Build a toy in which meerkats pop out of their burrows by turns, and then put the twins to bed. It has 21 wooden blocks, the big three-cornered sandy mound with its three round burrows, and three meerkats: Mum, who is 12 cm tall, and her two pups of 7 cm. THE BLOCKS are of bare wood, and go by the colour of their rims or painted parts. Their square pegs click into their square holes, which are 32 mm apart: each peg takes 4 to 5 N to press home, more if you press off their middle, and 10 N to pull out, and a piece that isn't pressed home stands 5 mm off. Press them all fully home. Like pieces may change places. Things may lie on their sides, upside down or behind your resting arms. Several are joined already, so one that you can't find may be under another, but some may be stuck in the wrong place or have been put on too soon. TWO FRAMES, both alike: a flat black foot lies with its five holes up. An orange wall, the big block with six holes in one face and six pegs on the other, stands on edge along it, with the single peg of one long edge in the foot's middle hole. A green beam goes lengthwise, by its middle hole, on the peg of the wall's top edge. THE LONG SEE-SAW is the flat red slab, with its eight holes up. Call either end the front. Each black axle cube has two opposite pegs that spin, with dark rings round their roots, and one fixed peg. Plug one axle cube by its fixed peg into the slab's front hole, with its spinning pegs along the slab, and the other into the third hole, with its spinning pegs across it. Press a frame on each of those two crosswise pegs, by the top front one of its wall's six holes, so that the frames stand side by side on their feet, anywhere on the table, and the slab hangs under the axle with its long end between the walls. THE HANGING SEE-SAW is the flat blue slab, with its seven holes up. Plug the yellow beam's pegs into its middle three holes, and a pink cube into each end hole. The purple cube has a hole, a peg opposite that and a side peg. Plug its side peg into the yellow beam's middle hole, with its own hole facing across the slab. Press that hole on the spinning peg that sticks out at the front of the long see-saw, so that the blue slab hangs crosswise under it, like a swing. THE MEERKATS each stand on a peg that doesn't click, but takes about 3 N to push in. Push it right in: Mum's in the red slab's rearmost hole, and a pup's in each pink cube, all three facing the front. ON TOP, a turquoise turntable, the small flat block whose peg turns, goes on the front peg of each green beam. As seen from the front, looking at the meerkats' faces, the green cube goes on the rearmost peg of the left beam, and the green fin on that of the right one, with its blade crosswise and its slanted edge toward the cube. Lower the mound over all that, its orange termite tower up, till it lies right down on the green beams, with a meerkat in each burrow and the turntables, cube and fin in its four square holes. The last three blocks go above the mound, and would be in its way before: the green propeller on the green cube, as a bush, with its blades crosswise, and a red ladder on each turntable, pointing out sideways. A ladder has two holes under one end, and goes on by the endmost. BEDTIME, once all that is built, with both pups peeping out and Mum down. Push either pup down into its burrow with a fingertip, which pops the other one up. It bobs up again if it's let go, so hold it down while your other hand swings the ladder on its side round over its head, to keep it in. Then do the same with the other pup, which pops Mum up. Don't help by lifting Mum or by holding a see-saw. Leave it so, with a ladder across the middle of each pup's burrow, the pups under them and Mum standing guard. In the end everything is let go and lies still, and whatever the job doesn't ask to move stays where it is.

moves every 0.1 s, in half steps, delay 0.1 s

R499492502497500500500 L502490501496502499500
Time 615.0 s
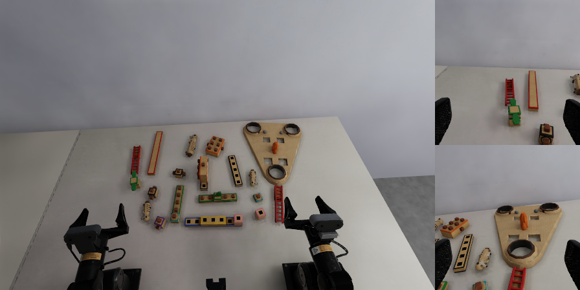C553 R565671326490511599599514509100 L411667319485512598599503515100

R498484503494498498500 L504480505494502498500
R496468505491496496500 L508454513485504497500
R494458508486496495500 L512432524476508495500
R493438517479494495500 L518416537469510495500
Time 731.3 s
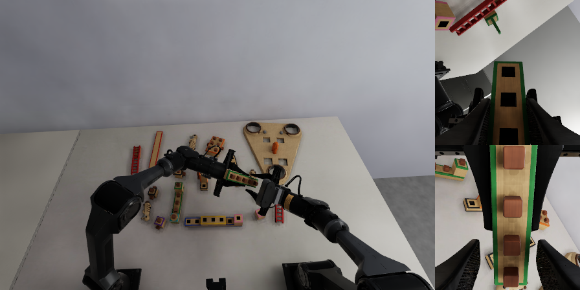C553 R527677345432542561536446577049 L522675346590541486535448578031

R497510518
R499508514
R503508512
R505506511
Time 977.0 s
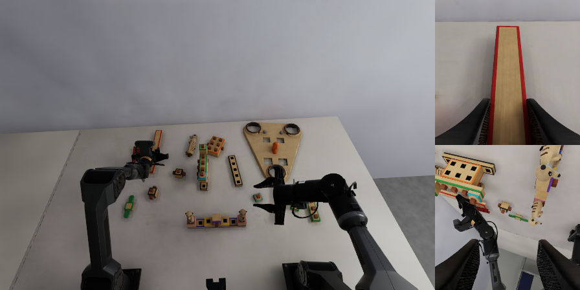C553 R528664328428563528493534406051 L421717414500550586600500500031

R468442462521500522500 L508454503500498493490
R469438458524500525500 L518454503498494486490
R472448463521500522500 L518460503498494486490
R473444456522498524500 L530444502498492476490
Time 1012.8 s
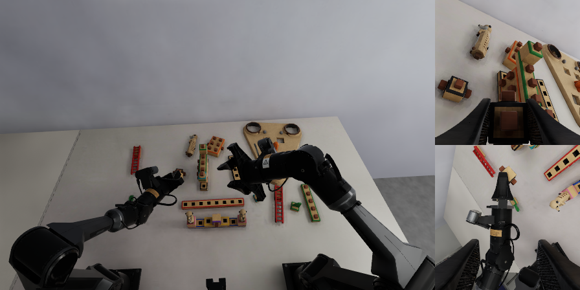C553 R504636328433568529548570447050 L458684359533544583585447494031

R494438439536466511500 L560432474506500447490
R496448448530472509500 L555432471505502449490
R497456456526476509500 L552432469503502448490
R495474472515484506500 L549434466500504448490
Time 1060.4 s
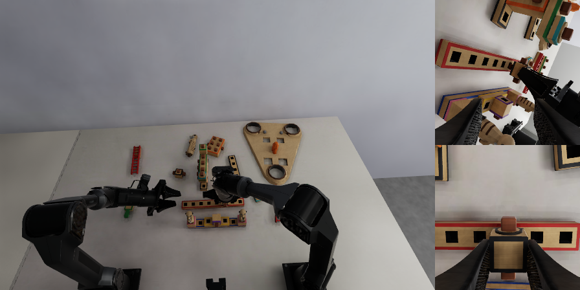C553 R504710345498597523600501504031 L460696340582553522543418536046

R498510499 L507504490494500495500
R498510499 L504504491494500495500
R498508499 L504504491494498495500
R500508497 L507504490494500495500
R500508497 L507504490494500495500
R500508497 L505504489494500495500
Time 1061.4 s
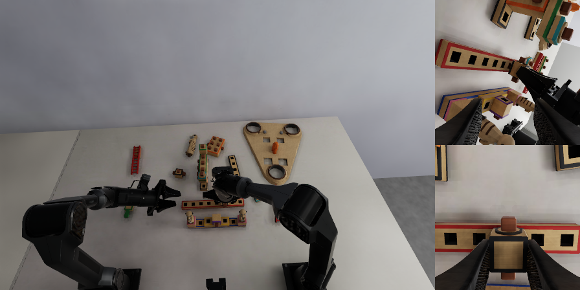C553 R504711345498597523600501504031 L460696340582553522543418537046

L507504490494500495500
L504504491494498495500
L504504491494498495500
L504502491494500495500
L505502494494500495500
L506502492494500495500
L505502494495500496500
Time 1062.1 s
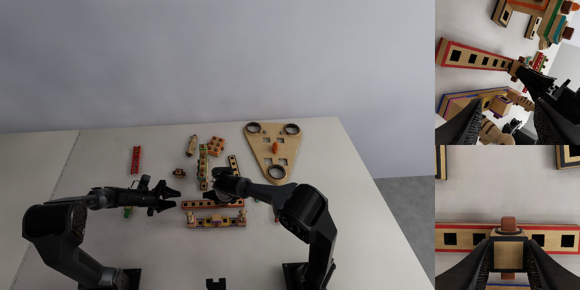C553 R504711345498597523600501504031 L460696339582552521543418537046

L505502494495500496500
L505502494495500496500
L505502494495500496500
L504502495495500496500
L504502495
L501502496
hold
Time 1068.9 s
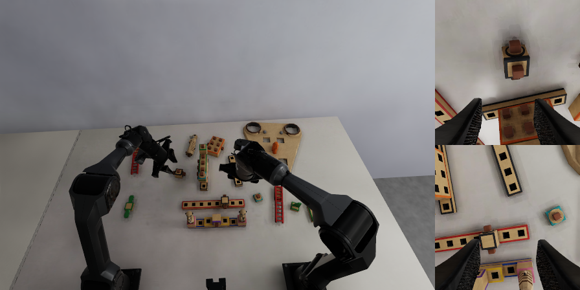C553 R519677350495595530598510485049 L451700377535593503520490598046

R502494497 L495498524504490508500
R502494497 L500506517505494506500
R502494497 L501510516506496505500
R502494497 L502510518506498505500
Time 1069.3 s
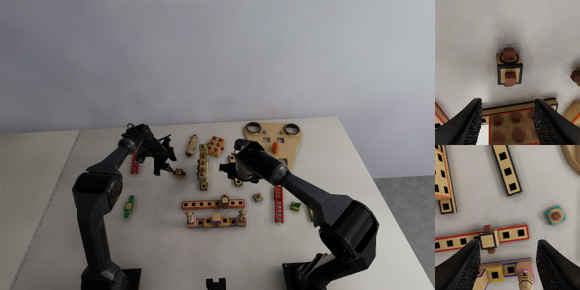C553 R519676350495595530598510485049 L451701379532595503514492599046

R502494497 L502512518506498505500
R502494497 L502514518506496505500
R502494497 L502506518509498504500
R501496498 L500500517510498503500
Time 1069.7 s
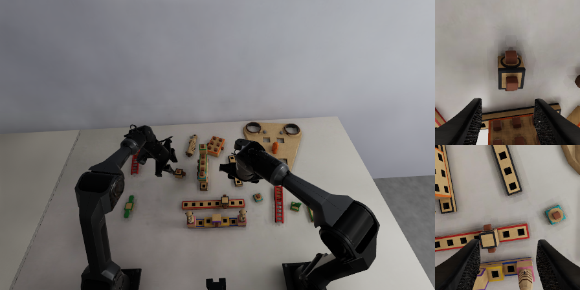C553 R519676349495595530598510485049 L451703379531595503513493599046

L498498516508498503500
L498496513508500503500
L498494513508500503500
L498494513508500503500
L498494513508500503500
L498494513508500503500
L498494513508500503500
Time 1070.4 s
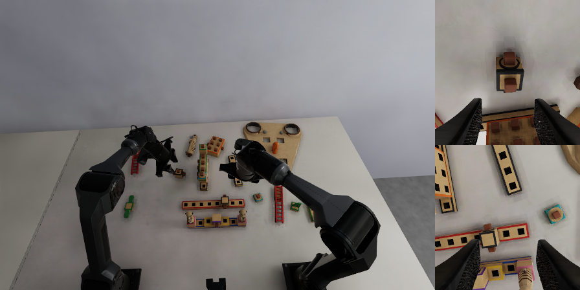C553 R519676349495595530598510485049 L451704379531595503513492599046

L498494513506500502500
L500494510
L501494508
L501494508
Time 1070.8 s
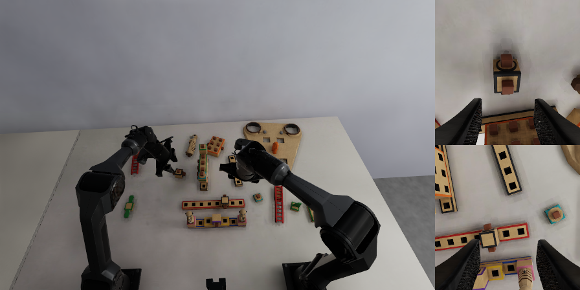C553 R519676349495595530598510485049 L451704380530595505513491599046

L500494507
L501496506
L501496506
L501496506
L501496506
L501496506
L501496506
L501496506
L499496504
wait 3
L502510501496500502500
L504520501492500504500
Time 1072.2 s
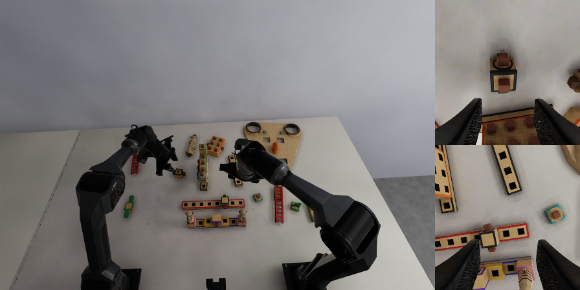C553 R519676349495595530598510485049 L451703381530595506513490599046

L510534497485500507500
L511546491479500509500
L509536487481502506500
L508532486488502503500
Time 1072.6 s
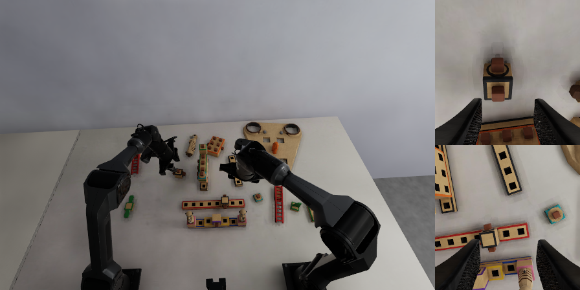C553 R519676349495595530598510485049 L453708383526596502513495599046

L505530489492502501500
L506530492
L505526494
L505522494
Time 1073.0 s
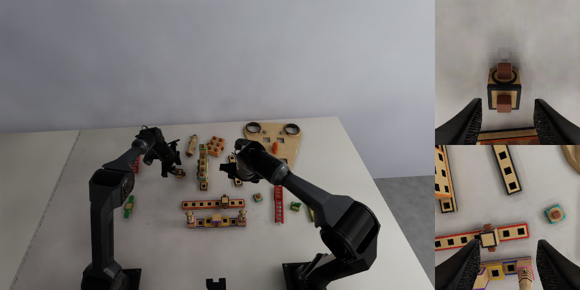C553 R519676349495595530598510485049 L453712381525597497514499599046

L505522494
L505524494
L504524491
L504524491
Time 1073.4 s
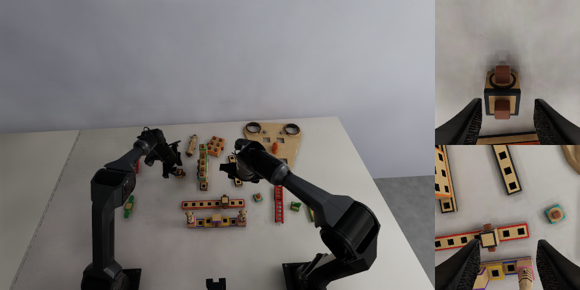C553 R519676349495595530598510485049 L454714382525597498514499599046

L505524489
L505520489
L503514490
L501510491
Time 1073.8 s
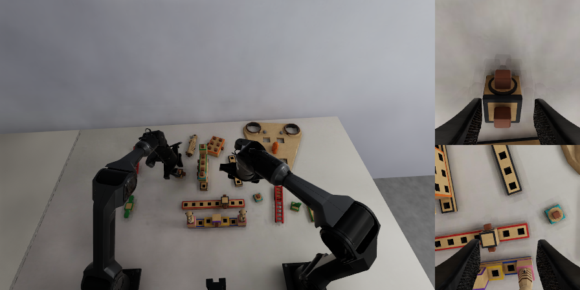C553 R519676349495595530598510485049 L455716382525597498514499599046

L501510491
L501510491
L501510491
L501508491
L501508491
L501506491
L501506491
L503506492
L502506494
L502504494
L502504494
L502506494
L502504494
L502504494
L502506494
L502506494
L502504494
L502504494498500499460
L502504494498500499460
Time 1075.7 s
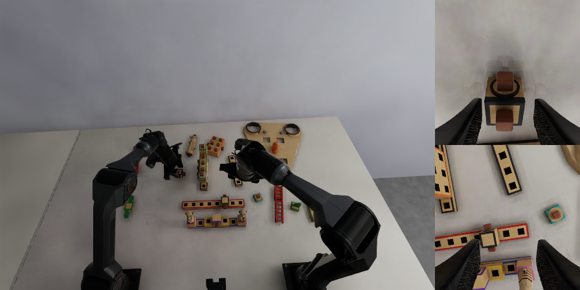C553 R519676349495595530598510485049 L454717381525597497514500599038

L502504494498500499470
L502504494498500499471
L502504494498500499471
L502504494
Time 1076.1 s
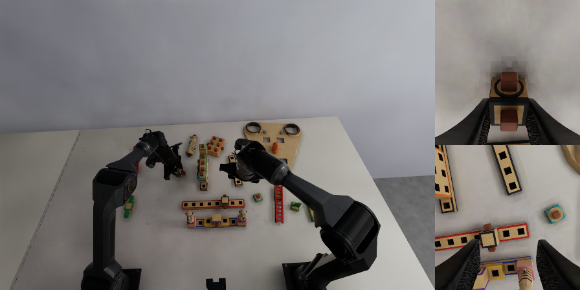C553 R519676349495595530598510485049 L454717381525597497514499599031

L502504494
L502504494
L502504494
L501504496
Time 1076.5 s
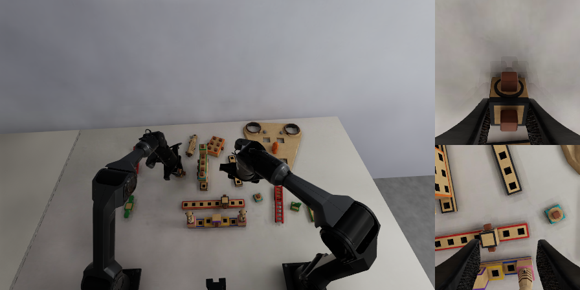C553 R519676349495595530598510485049 L454717381525597498514499599031

L502504497
L502504497
L501504498
L501504498
L501504498
L501504498
L501504498
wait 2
R500492500504492498500 L501494498
R497484500508484496500 L501488498501500498490
R494472498515472493500 L501472498504500498490
R492462497520464490500 L500458500507500497490
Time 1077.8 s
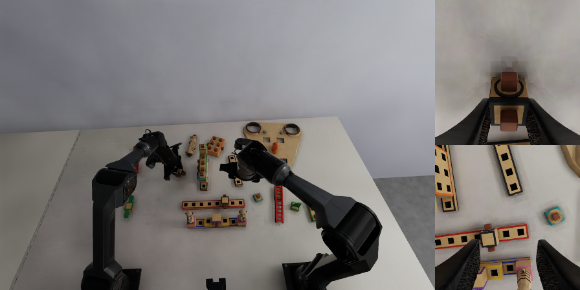C553 R519674349494595531599510489049 L455717381525597498513499599031

R490458497522458486500 L499444502508500499490
R490458497522456486500 L498430506511500498490
R491456496523454485500 L496436516517506500490
R489454495523454485500 L491448523522510504490
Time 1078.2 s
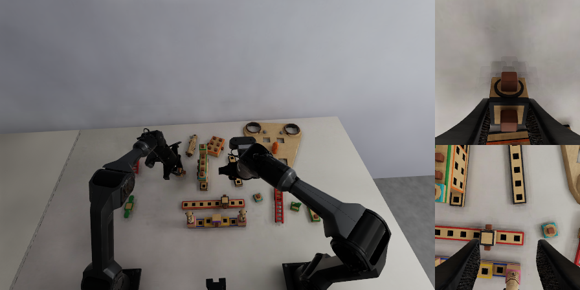C553 R518667348491591540599504512049 L455713380526596499513497599031

R489452495524456483500 L488458533530516509490
R489454495524456483500 L486458544538522515490
R492452494526456481500 L483452554546526518490
R492450494527458483500 L484448557548528519490
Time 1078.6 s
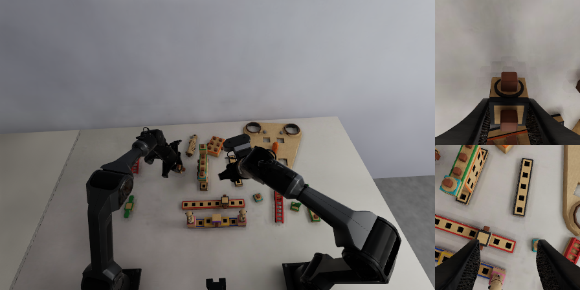C553 R517660347487587548593494536049 L455710383523597508522487597031

R491448491527458483500 L485442558548528519490
R491448491527458483500 L487438559548528519490
R493448490528458481500 L489434556548528519490
R493448490528460481500 L492430556548528519490
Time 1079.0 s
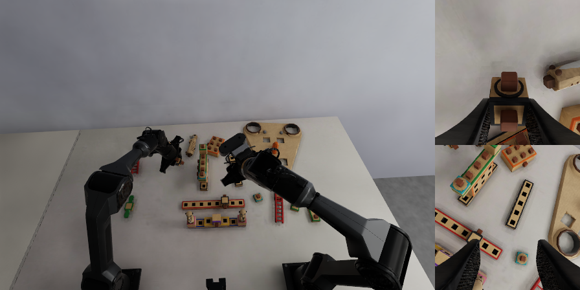C553 R516652345483581556581480555049 L453706390517595525538470587031

R494448488530460479500 L493426554546530521490
R494448488530460479500 L496424554546530521490
R495446487530462479500 L498420550546530521490
R495446487530462479500 L501416550546530521490
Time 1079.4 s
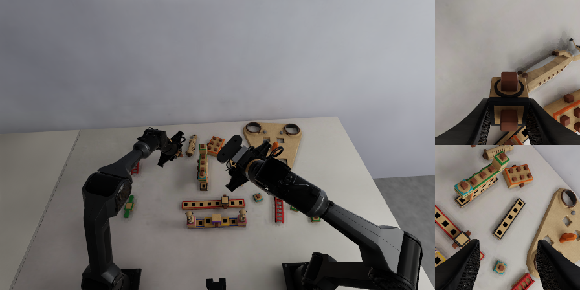C553 R516643343477574563564463567049 L453701397513590541555459573031

R498444486532462479500 L505412548546530521490
R499444484532464479500 L506408546546530521490
R500444483532464479500 L510404541546530521490
R500444483534466477500 L511402540546530521490
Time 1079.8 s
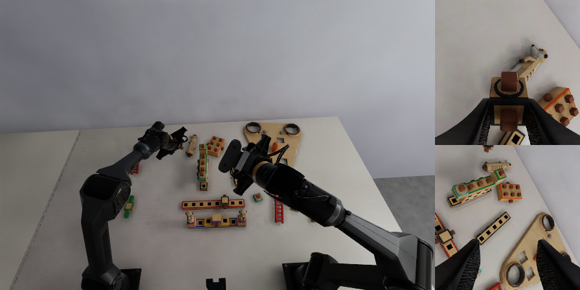C553 R517635341471566569545446571049 L455693402512582556570453554031

R503444482534466477500 L514400535548530522490
R504444484535468478500 L517398534548530522490
R507444483535468478500 L521396530548530522490
R508444481536470477500 L523394526548530522490
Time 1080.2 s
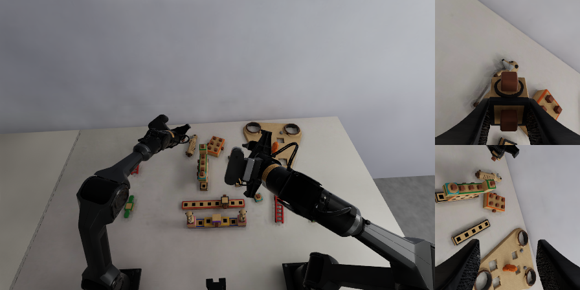C553 R518626338465558574523429567049 L458685407514571569582453532031

R507444480536470477500 L525392520548530522490
R507444480536470477500 L527390517546530521490
R511444481539472476500 L529388514548530519490
R514442481539474476500 L532386511549530521490
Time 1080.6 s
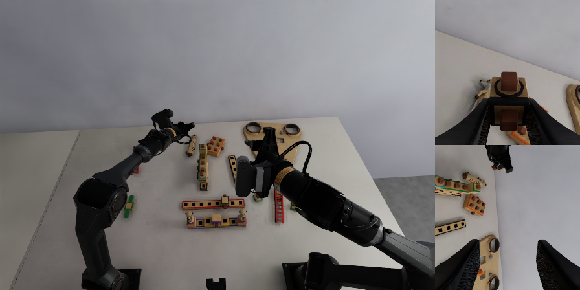C553 R520617335459548577503416554049 L462675409519559578591459509031

R517444480539476476500 L534386505549530521490
R517446480538476478500 L536386501548530522490
R516454484533480482500 L538386495548530522490
R514462488529484484500 L539386491549530521490
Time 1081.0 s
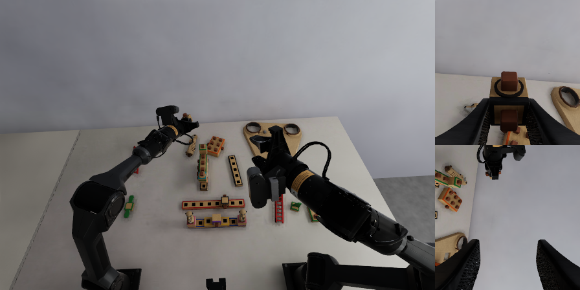C553 R523610332454539580487408537049 L467666410526547584594468489031

R503474492519490491500 L540386485549530521490
R498484496512494497500 L543386482549530521490
R494490498506496499500 L545388475550530519490
R493492500 L545388471549528518490
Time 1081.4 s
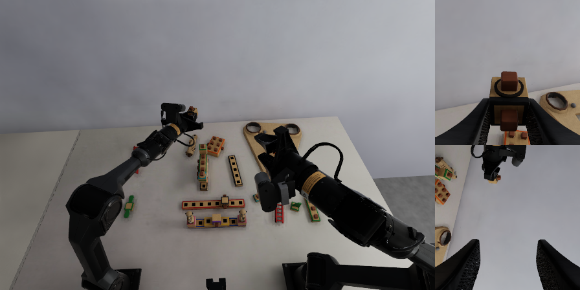C553 R526605330452534581478406526049 L474655409537531588593486466031

R493494500 L546390464549528518490
R491496499 L545392461549528518490
R491496499 L544392455550528519490
R491496499 L545394451552528517490
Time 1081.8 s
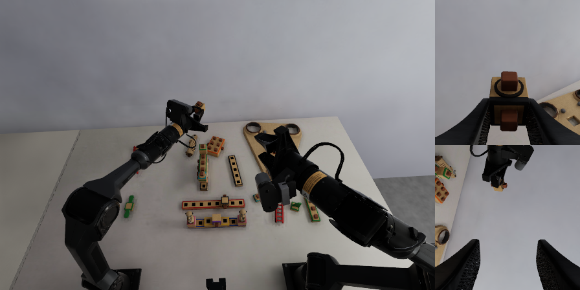C553 R526605330452534581477406525050 L482645405548518586587504451031

R491496499 L542400449548528515490
R491496499 L536408450543524512490
R491496499 L530418455537520510490
R491496499 L516432467528514505490
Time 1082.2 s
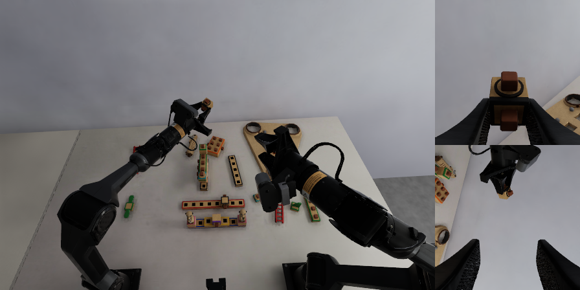C553 R526605330452534581477406525050 L489636399559506581578523441031

R491496499 L512438469524512505490
R493498500 L511440471522510504490
L511440471523510502490
L510440473522508501490
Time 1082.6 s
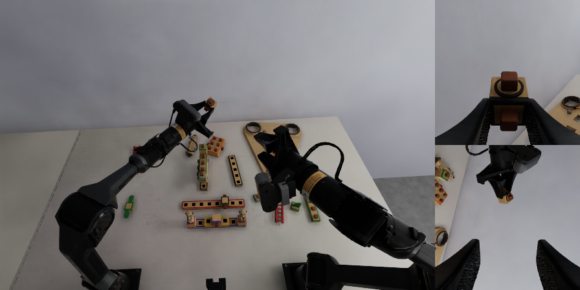C553 R526605330451533581478406525050 L492633396563503577573531439031

L508442471522508501490
L507444473519508501490
L506444475519508501490
L506444475519508501490
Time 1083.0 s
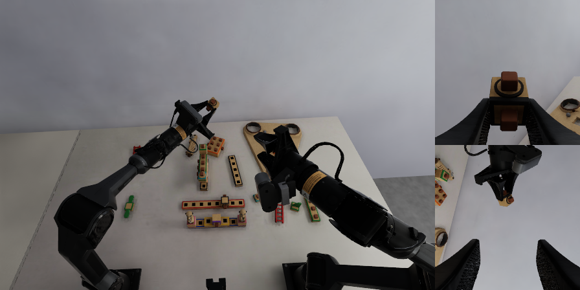C553 R525604330451533581478406525050 L494632394566500575570535438031

L504448478516506499490
L500450483514504498490
L499454484512504497490
L496454485512502497490
